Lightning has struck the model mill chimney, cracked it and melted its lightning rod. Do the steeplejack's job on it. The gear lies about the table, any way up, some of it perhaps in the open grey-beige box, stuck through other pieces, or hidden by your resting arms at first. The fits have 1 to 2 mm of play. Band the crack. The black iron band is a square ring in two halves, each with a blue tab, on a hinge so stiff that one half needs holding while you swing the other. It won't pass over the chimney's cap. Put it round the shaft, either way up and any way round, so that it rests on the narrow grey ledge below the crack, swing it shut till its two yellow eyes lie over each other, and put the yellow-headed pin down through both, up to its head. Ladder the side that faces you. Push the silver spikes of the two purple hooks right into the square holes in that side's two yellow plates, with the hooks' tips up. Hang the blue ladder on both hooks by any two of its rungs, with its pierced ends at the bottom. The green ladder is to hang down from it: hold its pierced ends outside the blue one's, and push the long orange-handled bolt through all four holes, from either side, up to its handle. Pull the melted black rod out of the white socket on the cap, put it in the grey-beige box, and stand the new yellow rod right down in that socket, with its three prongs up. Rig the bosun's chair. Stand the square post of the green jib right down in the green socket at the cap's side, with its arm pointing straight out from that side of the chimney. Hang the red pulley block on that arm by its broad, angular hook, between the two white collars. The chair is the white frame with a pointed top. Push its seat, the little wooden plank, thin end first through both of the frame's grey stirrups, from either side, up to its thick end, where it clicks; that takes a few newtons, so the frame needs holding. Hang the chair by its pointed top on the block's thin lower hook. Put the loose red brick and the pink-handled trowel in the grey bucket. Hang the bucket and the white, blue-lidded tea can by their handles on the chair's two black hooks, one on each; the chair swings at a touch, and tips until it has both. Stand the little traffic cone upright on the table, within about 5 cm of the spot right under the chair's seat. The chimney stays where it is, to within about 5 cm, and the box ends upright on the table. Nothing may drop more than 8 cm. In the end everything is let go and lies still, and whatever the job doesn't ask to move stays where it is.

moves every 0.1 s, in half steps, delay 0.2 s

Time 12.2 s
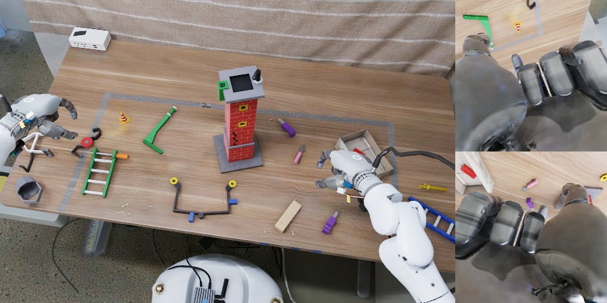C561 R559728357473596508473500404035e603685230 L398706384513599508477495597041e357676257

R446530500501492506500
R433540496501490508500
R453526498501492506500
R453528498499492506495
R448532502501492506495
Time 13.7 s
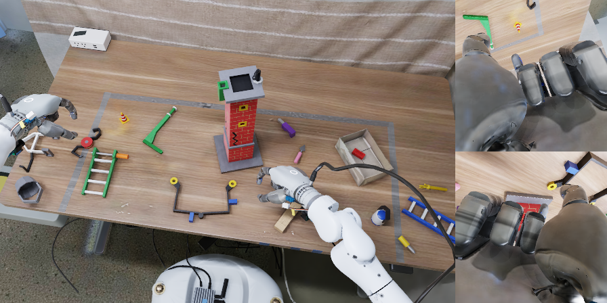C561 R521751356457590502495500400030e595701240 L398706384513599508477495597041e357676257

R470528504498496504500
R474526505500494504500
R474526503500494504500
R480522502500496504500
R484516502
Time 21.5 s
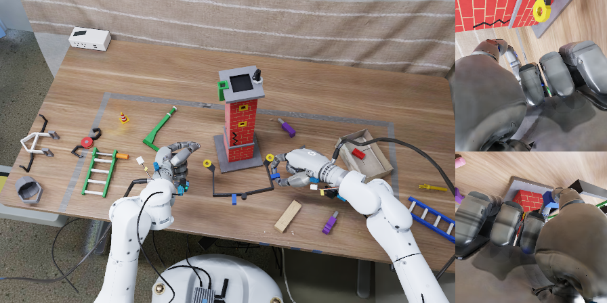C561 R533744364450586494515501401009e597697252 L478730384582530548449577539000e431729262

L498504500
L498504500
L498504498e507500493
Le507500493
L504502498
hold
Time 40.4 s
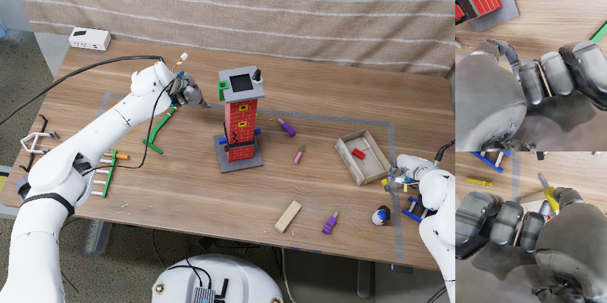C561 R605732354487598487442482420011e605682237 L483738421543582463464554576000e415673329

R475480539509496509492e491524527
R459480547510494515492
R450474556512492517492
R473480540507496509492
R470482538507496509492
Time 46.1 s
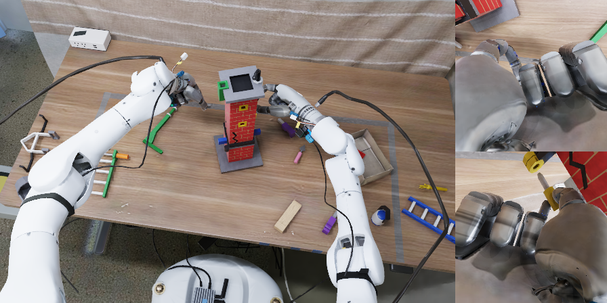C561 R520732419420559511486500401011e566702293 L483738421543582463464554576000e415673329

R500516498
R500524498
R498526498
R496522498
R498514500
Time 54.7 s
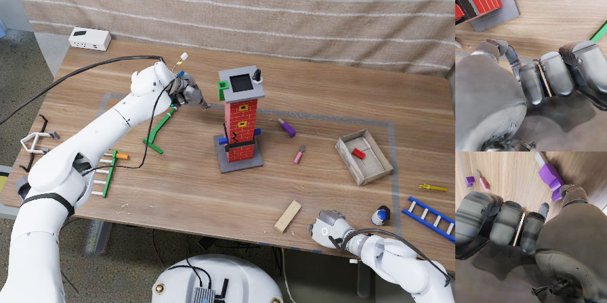C561 R572770333533582547581501442028e602684222 L483738421543582463464554576000e415673329

R503514506
R505516505
R503514506
R503512506
R502510504
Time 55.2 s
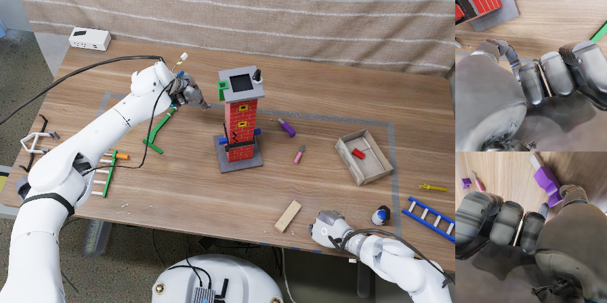C561 R573773334533582547581501442028e602685223 L483738421543582463464554576000e415673329

R502508504
R502504502498500500470
R500502502498500500470
R500500502500500498487e496510498
R502500500500500500487e496510497
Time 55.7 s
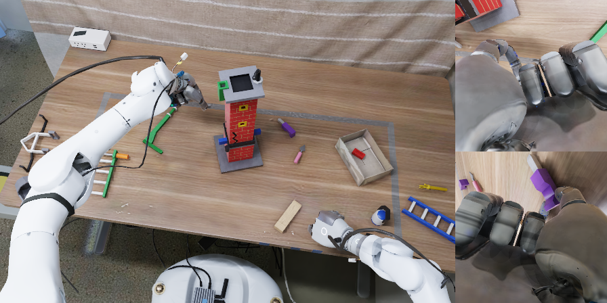C561 R573774334533582547581500442016e602686224 L483738421543582463464554576000e415673329

R500500500500502500487
hold
hold
hold
hold
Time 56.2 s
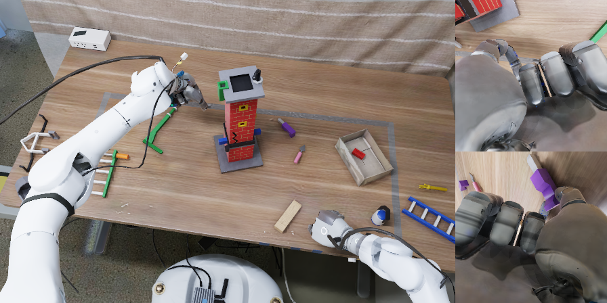C561 R573775335534582546581500441016e601687224 L483738421543582463464554576000e415673329

hold
hold
R500474500
R500450500500498500490
R481432512502482502490
R464430520500468502490
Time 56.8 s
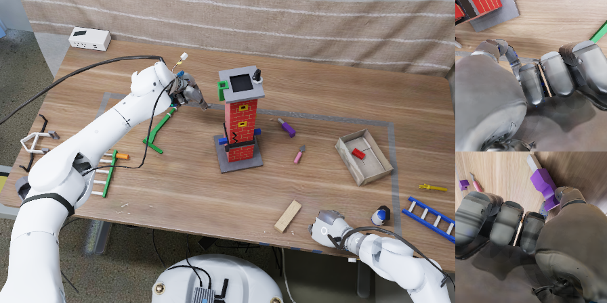C561 R573770334533582546581500441016e602685226 L483738421543582463464554576000e415673329

R444424535502466502490
R435420546504470500490e512484569
R423424548502472500490e505502576
R416420556504474502490
R419418562506476501490
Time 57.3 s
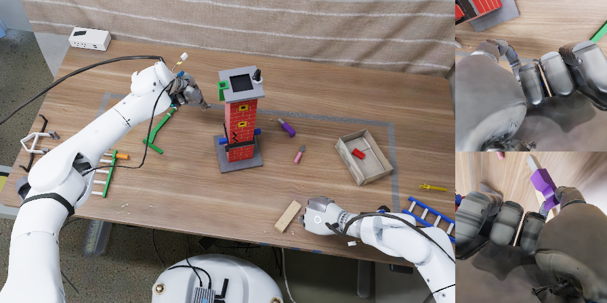C561 R560756339520583552593501462016e605679236 L483738421543582463464554576000e415673329

R421420562504476502490
R417420564504476502490e483518607
R416418569506478503490
R414420569506478503490
R413424567504476503490
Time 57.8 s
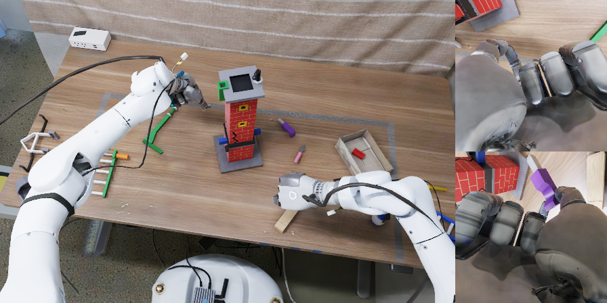C561 R540739350508583555598502483016e603682258 L483738421543582463464554576000e415673329

R425434561502478504490e472464602
R440446554502482504490e480450583
R459460545502484500490
R468470532502488500490
R471476526502488502490
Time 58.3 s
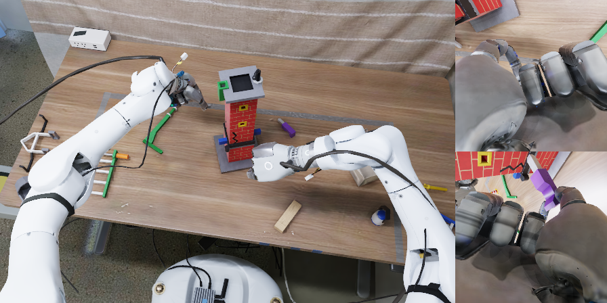C561 R522725365495583556600504502016e595678283 L483738421543582463464554576000e415673329

R477482525500488502490e492456533
R479484523498490502490e496450531
R491488523502492498490
R494492519502494498490
R487490512500494502490
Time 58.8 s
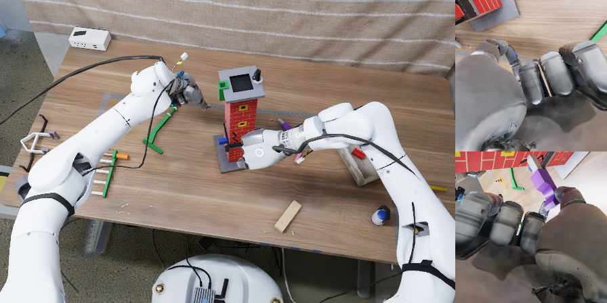C561 R516721370489582556599505512016e592670292 L483738421543582463464554576000e415673329

R490492513500494502490e498464514
R490492513500494502490e500460514
R498494514
R499494512500498498490
R497496506
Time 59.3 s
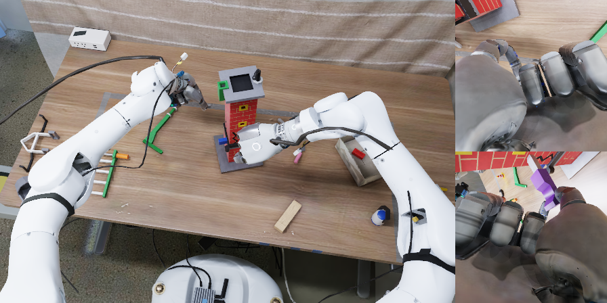C561 R514720373486582555598506517016e591665296 L483738421543582463464554576000e415673329

R498498502e502488502
Re504490498
R504500502
hold
hold
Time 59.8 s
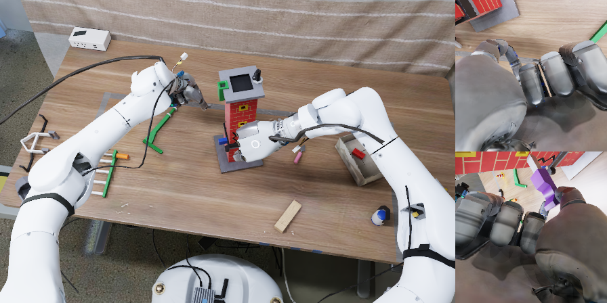C561 R513719373485582555598506518016e590663297 L483738421543582463464554576000e415673329

hold
hold
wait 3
R499498508504496498508
R500498514505492493500
R497498508503494496500
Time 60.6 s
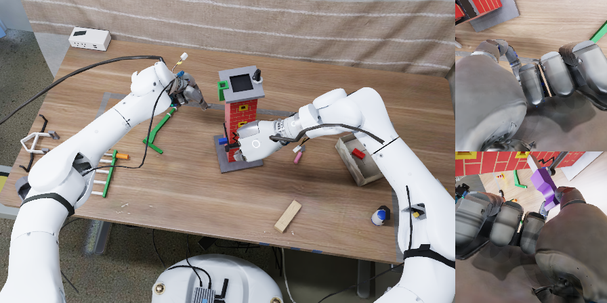C561 R514719374486582555598505518016e590662297 L483738421543582463464554576000e415673329

R496496502
R497500508
R496500517
R495500523e490476515
R495498523e490472515
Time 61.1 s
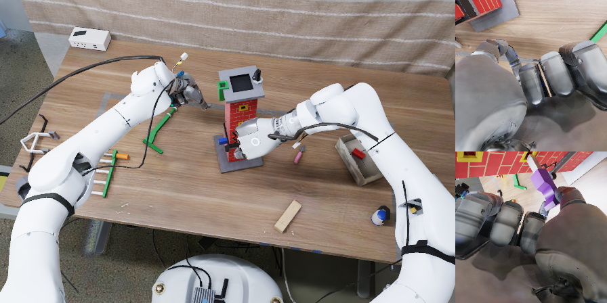C561 R513719377486581556598502521016e588660299 L483738421543582463464554576000e415673329

R500498514
R497498510
R496500515
R496500517
R496500515
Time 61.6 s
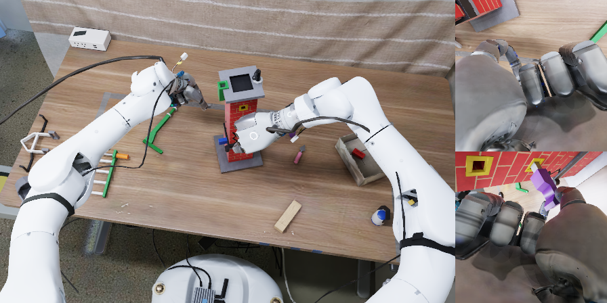C561 R513719380486581556598502521016e586657302 L483738421543582463464554576000e415673329

R496500515e491482509
R497500512e493480509
R501498508
R499498506
R499498506
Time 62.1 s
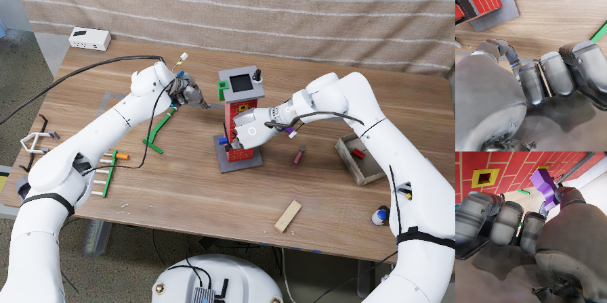C561 R512719383486582556598503521016e584655304 L483738421543582463464554576000e415673329

R499498506
R499498506
R499498506
R499498506
R501498506
R500498504
R498498504
R499498506
R501498506
R501498506
R500498504502500500517
R499498506502500500517
R500498504502500500508
hold
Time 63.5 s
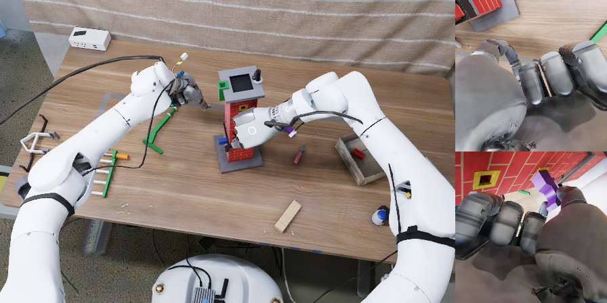C561 R512719384486581557598502521026e584654304 L483738421543582463464554576000e415673329

hold
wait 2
R503474488
R505446477
R506436483499512506500
R507444489495524513500
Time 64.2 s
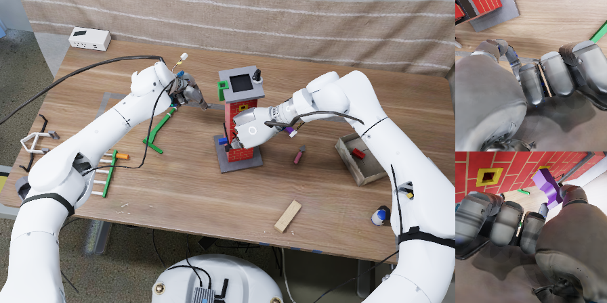C561 R512715381486582556598502521027e586654302 L483738421543582463464554576000e415673329

R513470492494532517500
R518490496492534517500e539508457
R522502497490534517500e539508455
R526506501490536515500
R525510503492536517500
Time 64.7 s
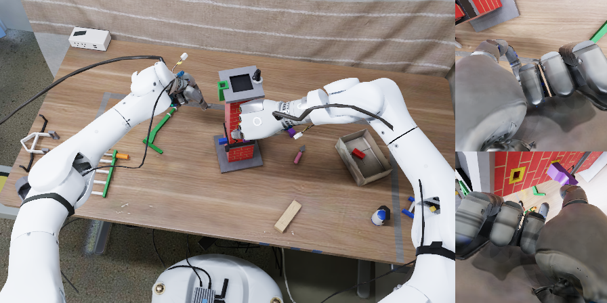C561 R513705380488583555599516497027e593654295 L483738421543582463464554576000e415673329

R525514503492534517500
R527520503490534517500
R527522505490534517500
R529526507490534517500
R529528507490534517500
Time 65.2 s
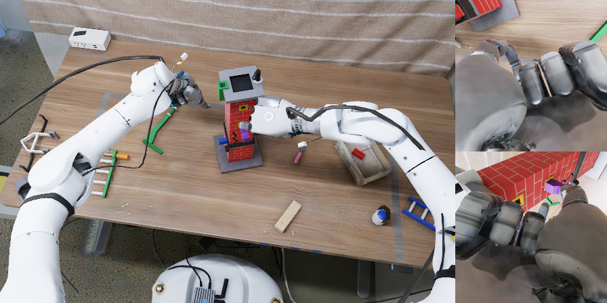C561 R519706382491585552589530465027e601658283 L483738421543582463464554576000e415673329

R531532508490534517500
R531536510488534520500
R532540512488536520500
R532544512488536518500
R529548511488534518500
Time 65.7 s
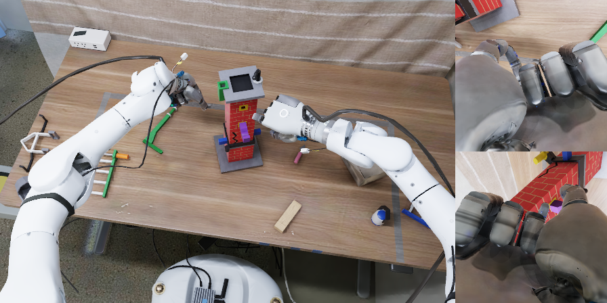C561 R527711386492587548567540438027e605662274 L483738421543582463464554576000e415673329

R532548512490534517500
R532550514490534517500
R530552515488534520500e496534486
R528554517488534520500e495536493
R526554519490534519500
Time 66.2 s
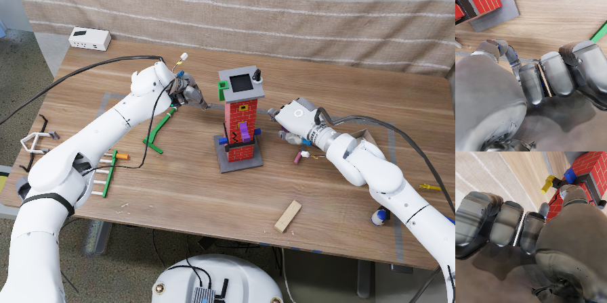C561 R536720392492590544536543417028e606666269 L483738421543582463464554576000e415673329

R524552519490532519500
R525552521490532519500
R525554523490534519500
R527554523490534517500
R523554523490534517500
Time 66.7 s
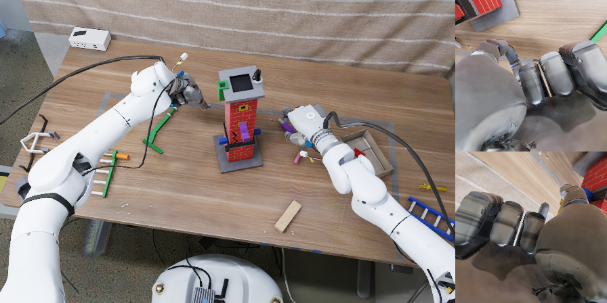C561 R544732399489592539498539408028e603675269 L483738421543582463464554576000e415673329

R523552525490534519500
R519552526490534519500
R519552528490536519500
R516550528492536519500e461552525
R516550528492534519500e457552525
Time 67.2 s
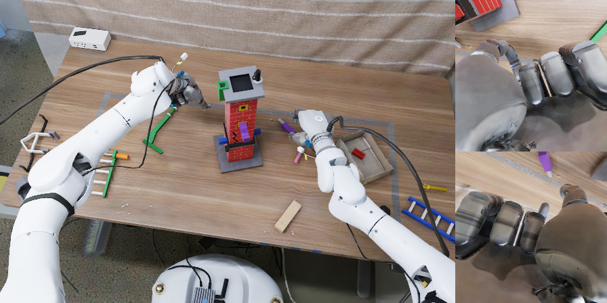C561 R551744406485593535463528411028e597684275 L483738421543582463464554576000e415673329

R513552525490534519500
R513548525490534519500
R504528516495520513500
R502524514495518511500
R506528515493522511500
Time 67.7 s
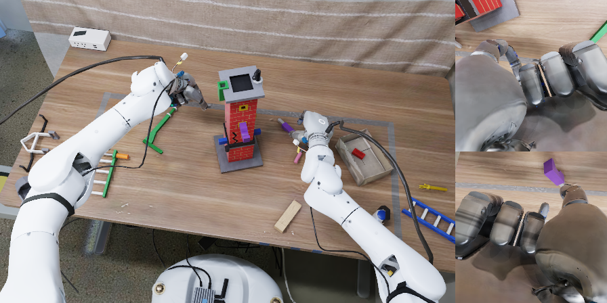C561 R554754411481592534439516422028e588693281 L483738421543582463464554576000e415673329

R502528516495522511500
R499518510497514506500
R501518506497512506500
R501516506497512506500
R499516506497512506500
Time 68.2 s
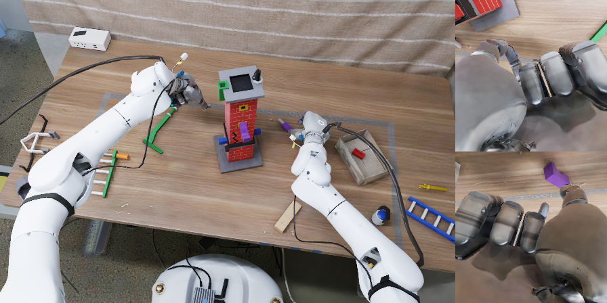C561 R555759415479592533427508432028e581698285 L483738421543582463464554576000e415673329

R499518506497512506500
R501518508497512506500
R501516506497512506500
R500510504497506504500
R498506502
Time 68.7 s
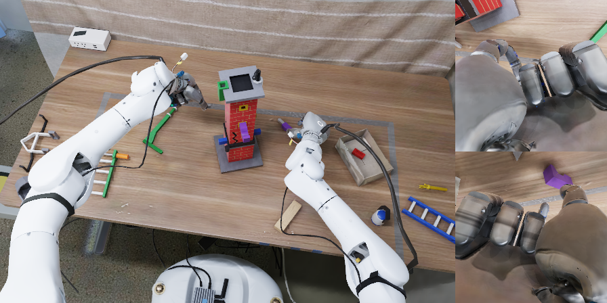C561 R555762417478592534420503440028e575700288 L483738421543582463464554576000e415673329

hold
hold
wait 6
R498518502
R497532506
R498536504
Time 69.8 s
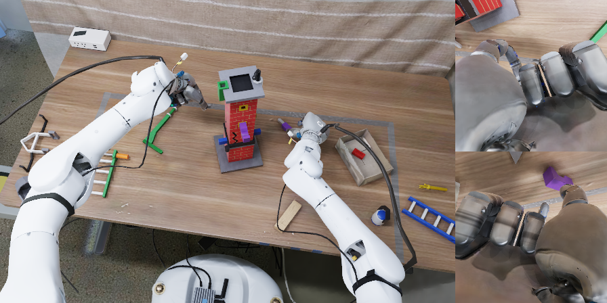C561 R555763418477592533419501441028e574700289 L483738421543582463464554576000e415673329

R500530504
R502518502
R500516500
R500514502
R500518500
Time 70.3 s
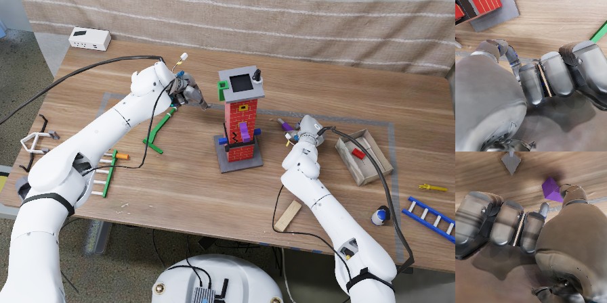C561 R555770419477592533419500441028e570702291 L483738421543582463464554576000e415673329

R500518500
R500518500
R500514500
R502512500
R502506500500502500471
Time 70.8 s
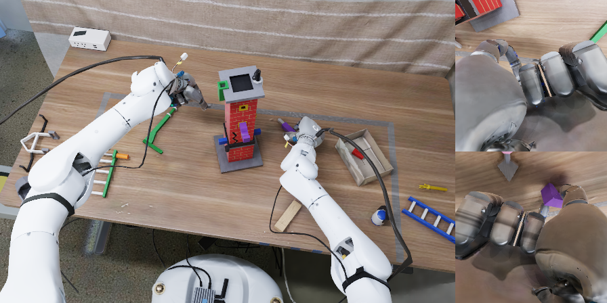C561 R554773420476591533419500441028e568702291 L483738421543582463464554576000e415673329

R502504498500502500471
R502502498500500500487
R504502498500500500487
R504502498500500500487
hold
hold
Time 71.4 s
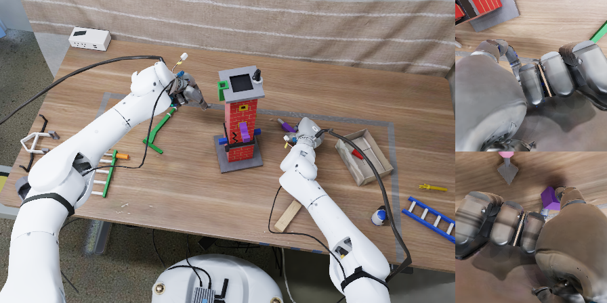C561 R554774420477592533419500442016e568702291 L483738421543582463464554576000e415673329

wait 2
R502476498498500502490
R502452496497500506490
R501456490494502519490
R502470486489502529490
R505482475484502534490
R504480469484502534490
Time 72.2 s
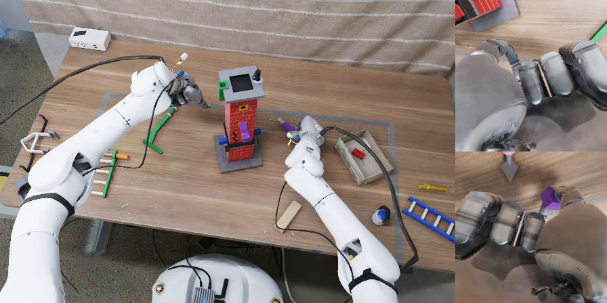C561 R553769416465590527420485442016e574700289 L483738421543582463464554576000e415673329

R500470468486500534490
R498466464486500534490
R497460460486502534490
R493458459486502534490
R491454457486500534490
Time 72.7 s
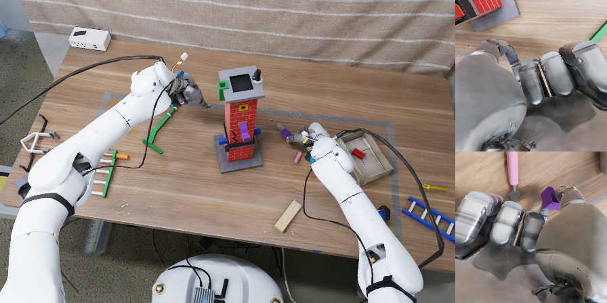C561 R552764407440579515428455447016e581697285 L483738421543582463464554576000e415673329

R489450455486500534490
R489446457486502534490
R487446457486502534490
R485446458486504534490
R483446460486504534490
